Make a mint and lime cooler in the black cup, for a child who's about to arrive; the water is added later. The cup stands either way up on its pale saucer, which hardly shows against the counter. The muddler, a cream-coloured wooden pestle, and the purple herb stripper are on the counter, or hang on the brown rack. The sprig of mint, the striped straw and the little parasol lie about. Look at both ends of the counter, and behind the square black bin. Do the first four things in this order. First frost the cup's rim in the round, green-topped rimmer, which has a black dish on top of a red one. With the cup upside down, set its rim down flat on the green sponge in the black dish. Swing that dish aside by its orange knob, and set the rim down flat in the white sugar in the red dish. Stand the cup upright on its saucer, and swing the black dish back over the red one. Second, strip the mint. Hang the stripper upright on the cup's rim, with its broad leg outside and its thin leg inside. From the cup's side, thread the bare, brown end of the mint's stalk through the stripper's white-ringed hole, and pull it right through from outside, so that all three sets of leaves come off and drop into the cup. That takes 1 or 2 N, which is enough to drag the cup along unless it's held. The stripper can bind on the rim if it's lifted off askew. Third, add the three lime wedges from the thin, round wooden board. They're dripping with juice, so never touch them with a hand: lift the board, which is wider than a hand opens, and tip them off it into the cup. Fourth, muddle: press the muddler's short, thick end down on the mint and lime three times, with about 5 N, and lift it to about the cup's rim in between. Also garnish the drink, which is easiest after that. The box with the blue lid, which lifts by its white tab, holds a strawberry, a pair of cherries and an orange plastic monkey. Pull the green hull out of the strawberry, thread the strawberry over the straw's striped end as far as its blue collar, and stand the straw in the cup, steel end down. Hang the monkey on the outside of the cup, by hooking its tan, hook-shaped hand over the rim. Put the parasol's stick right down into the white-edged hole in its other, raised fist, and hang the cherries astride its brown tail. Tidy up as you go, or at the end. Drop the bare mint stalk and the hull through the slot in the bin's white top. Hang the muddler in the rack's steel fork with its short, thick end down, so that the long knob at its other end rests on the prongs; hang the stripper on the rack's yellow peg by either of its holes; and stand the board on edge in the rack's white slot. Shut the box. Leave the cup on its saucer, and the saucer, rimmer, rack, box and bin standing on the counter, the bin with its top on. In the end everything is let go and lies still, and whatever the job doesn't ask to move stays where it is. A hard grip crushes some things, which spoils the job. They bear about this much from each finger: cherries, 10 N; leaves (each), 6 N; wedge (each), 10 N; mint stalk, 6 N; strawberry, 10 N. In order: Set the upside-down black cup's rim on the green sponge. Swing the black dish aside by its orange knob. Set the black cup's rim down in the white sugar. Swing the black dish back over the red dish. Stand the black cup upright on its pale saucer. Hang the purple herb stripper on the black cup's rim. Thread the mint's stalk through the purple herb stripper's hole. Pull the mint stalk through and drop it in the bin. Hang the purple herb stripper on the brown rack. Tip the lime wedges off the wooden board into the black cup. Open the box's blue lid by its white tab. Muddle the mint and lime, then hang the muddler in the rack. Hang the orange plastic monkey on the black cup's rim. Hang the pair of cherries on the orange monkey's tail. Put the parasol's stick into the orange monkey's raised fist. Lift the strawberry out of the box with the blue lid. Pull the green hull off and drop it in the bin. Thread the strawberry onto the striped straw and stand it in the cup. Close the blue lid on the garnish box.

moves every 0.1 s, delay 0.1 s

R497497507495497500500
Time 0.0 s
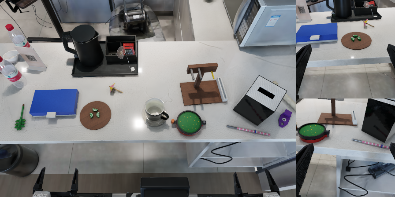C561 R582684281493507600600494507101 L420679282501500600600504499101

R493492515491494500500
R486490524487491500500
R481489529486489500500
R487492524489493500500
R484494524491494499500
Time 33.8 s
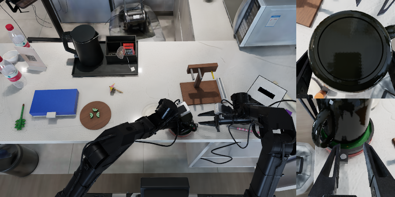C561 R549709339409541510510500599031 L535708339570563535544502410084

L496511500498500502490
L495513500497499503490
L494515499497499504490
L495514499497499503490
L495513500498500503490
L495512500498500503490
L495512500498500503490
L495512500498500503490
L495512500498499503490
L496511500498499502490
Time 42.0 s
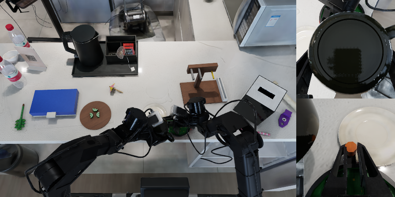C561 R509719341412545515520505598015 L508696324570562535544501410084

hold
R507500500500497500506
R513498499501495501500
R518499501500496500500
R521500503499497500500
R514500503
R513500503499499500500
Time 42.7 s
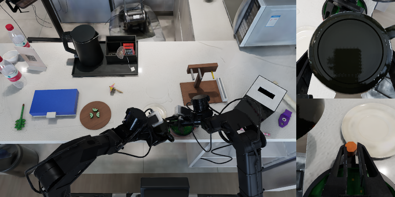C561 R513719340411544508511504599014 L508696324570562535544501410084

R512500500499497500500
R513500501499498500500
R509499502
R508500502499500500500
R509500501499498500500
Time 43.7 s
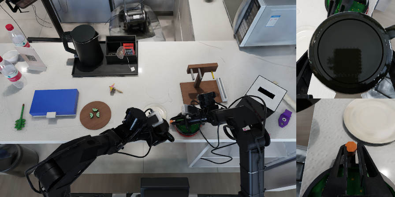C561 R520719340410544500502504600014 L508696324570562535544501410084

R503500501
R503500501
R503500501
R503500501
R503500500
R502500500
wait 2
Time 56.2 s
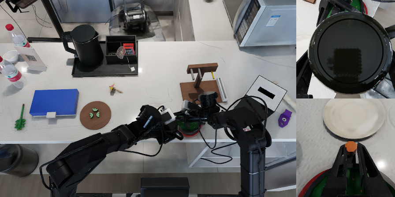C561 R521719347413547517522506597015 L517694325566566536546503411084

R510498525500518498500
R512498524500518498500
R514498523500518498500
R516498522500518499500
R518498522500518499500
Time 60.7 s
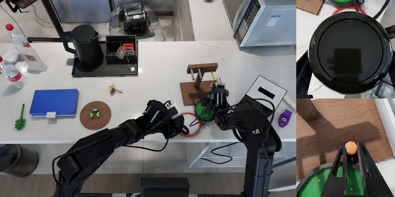C561 R570719374509563577599505485016 L523694331566565537546503411084

L533507516
L533510516
L534513517
L531513516
L521525510
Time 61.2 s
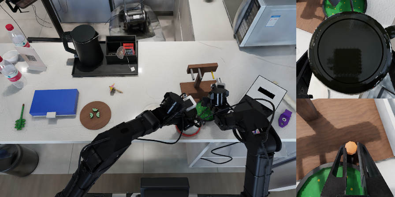C561 R570719374509563577599505485016 L538695339566565537546503411084

L513535505
L506536500
L503531498
L502522498
L502518498
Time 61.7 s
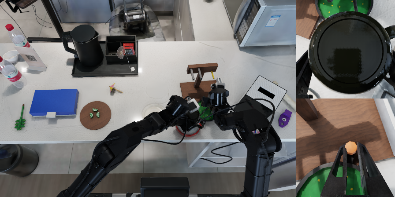C561 R570719374509563577599505485016 L542707342566566537546503411084

L502515498
L501514498
L501509498
L500507497498500501490
L499510496497500502490
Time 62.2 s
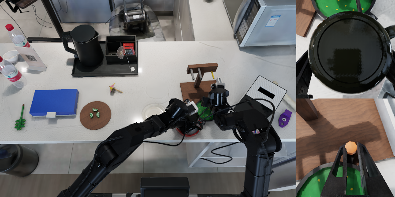C561 R570719374509563577599505485016 L542712342566566537546503411084

L498512496497500503490
L497514496497500503490
L497516495497500504490
L497517495497500504490
L498515495497500503490
L498515495497500503490
L498514495497500503490
L498514495497500503490
L498515495497500503490
L498513496498500503490
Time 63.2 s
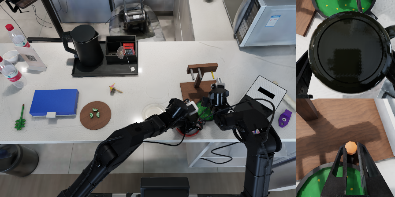C561 R570719374509563577599505485016 L542712342566566537547503412084

L498512496498500503490
L498512496498500502490
L498511496
L498511496498501502490
L498511496498501503490
L498510497498501503490
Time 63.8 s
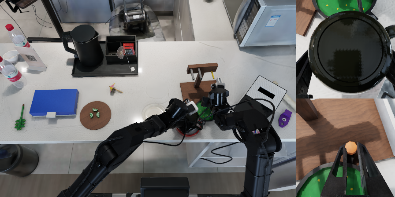C561 R570719374509563577599505485016 L542712342566566537547502412084

L498510497499501503490
L498510497
L498510496
L498510496
L498510496
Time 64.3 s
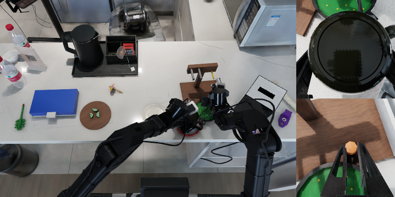C561 R570719374509563577599505485016 L542712342566566537547502412084

L498510496
L498510496
L501499498500501500490
L504488500502501497490
L504485499
L503482497
L503483495
L504484495
L503488498502500498490
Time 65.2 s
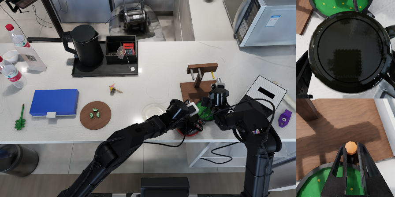C561 R570719374509563577599505485016 L542712340565567536547502412084

L503493500
L503495501
L503496501
L501499500500500499490
L500502499
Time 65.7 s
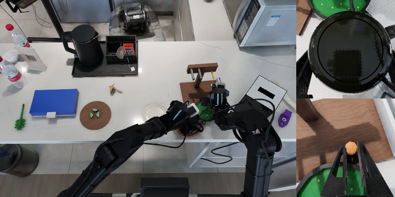C561 R570719374509562578599505485015 L543712340566566537547503412084

L499504499499500501490
L498507498
L497509498498500502490
L497510497498500503490
L497510497498500503490
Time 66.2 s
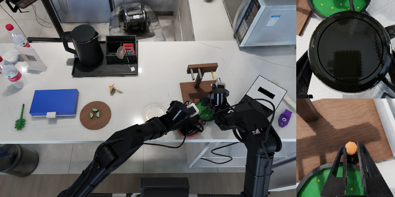C561 R570719374509562578599505485015 L543712340566565537547503412084

L497510497498500502490
L497510497498500502490
L497510497498500502490
L497510497498500503490
L497509497498500503490
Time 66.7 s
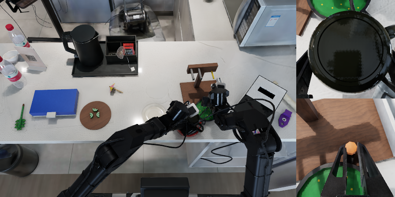C561 R570719374509562578599505485015 L543712340566565537547503412084

L497509497498500503490
L497510497498500502490
L497509497498500502490
L497509497498500502490
L497509497498500502490
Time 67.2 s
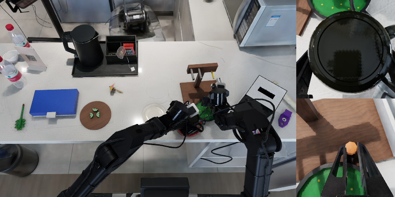C561 R570719374509562578599505485015 L543712340566566537547503412084

L497509497498500502490
L497509497498500503490
L500498499500500500490
L504488501501501497490
L503484501
L502480500
L502472501
L503465502502500497490
L504454504503500496490
L505446505504500495490
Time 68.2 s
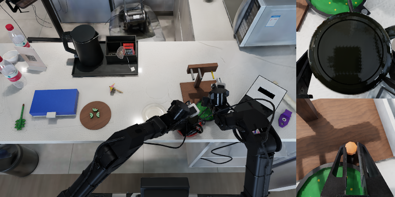C561 R570719374509563577599505485016 L542712338563569534546502411084

L506439507505500493490
L507435508506500491490
L499436508505498488490
L490440507503496486490
R491501503501495500500 L477446504500493483490
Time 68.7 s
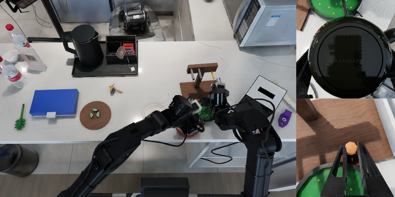C561 R570719374509563577599505485016 L540704336562572531546498411084

R482501505501489500500 L469449505499491481490
R482501505502489500500 L471452505500493483490
R479500504502487500500 L472451504500493482490
R474501503502484500500 L470451503498491480490
R480502501501488500500 L477455505501493484490
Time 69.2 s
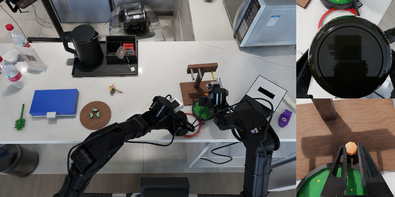C561 R563719376495561579600505502016 L527700333570566529555477420084

R478502500501487501500 L484453508501494484490
R472502499501483501500 L488453508498492480490
R469501497502481501500 L490455509496491479490
R468501494502481501500 L493455513496491480490
R469502491501481501500 L499457514496492480490
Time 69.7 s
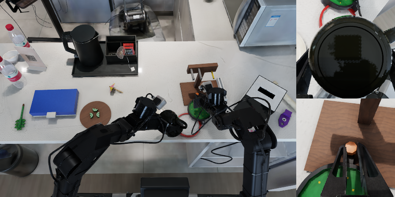C561 R552719376473558577595505529015 L518695332577557528559453434084

R470502490501480501500 L503458514496493480490
R471503488501480501500 L503459513495494481490
R473503486501481501500 L502459514494494481490
R474503484501481501500 L501459514494494481490
R475503482501481502500 L500458513495495481490
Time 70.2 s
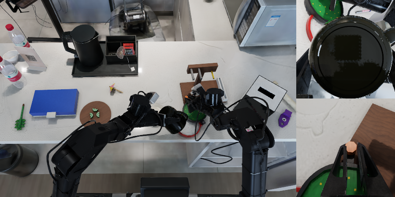C561 R540719372450555567582505557015 L519691334585546526553429454084

R476503480500481502500 L499458511494496481490
R477503478500481501500 L498459511494496482490
R479503476500481501500 L498459511494496483490
R481503476500481502500 L497458510494497482490
R483503475499481502500 L496458509493498482490
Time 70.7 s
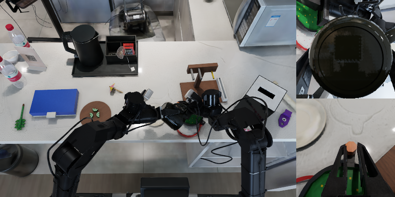C561 R528718362427550546555504583015 L520686336592532523537409482084

R485503474499481502500 L495459508493498483490
R487503473499481502500 L494459507493499484490
R489502472499481502500 L494459506493499484490
R492502472499482502500 L492459506493499484490
R494502472498482502500 L491459505493500484490
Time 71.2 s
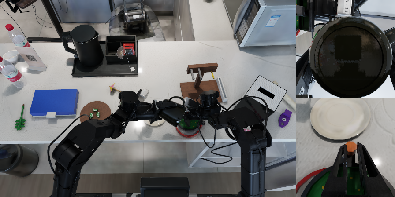C561 R522718350415547522527504596014 L519681337596521518520402509084

R497502473498484502500 L490460504493501485490
R499502478497486501500 L490462503494502487490
R499502485497491501500 L492465503500501490490
R500502494497498500500 L491465502499501490490
R500503497 L490463500494502488490
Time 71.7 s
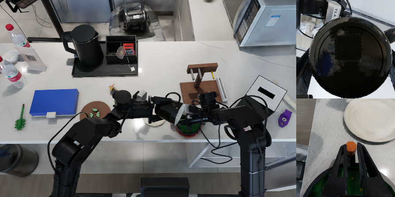C561 R521718340410545500501503600014 L516677337599511512506406533084

R500502497 L491466502500501490490
R500502497 L491468502502501491490
R500502497 L491467500498502491490
R500502497 L490467500498502491490
R500502498 L492468501503501493490
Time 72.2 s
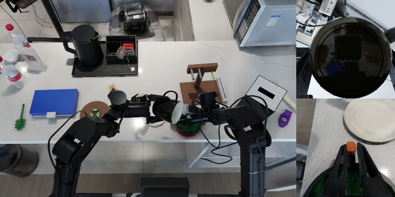C561 R521718340410544499501504600014 L514674335600503506499415553084

R500502498 L491469500503501493490
R500502498 L490468498499502492490
R500502498 L490469499501502493490
R500502498 L493472501505500494490
L495472502508499495490
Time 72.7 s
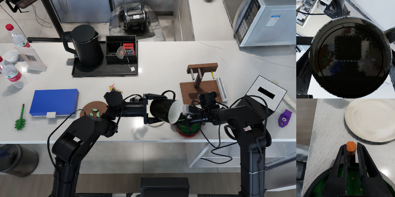C561 R521718339410544499501504600014 L512672334600500502498423564084

L495472501509499495490
L495472501509499495490
L495472501509499495490
L496477501507499496490
L498485500504499498490
